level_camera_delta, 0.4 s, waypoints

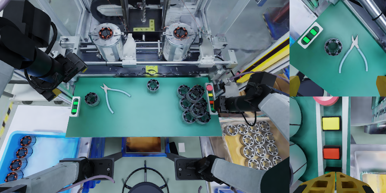R 329 574 166, -11 97 23, 99 12 0, 0. L -244 387 197, -9 97 22, 69 -10 72, 91. Camera 591, 0 94 34, 100 0 0

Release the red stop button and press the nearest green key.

R494520489494500503500 L500500500500500500501
